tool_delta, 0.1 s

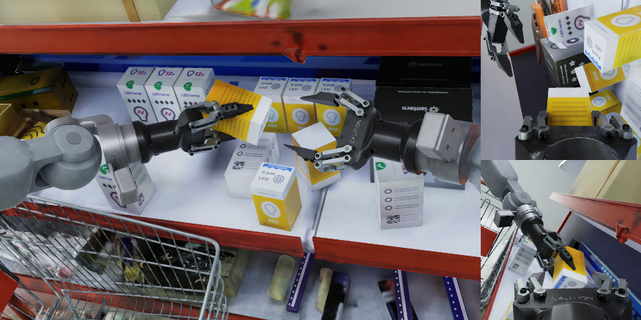R -14 488 583, -81 11 58, 45 -53 72, 73. L -92 535 670, 92 19 34, -29 93 24, 54. Camera 705, -14 68 72, 98 20 0

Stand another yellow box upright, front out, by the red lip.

R481506497498497514500 L505492507502507517495
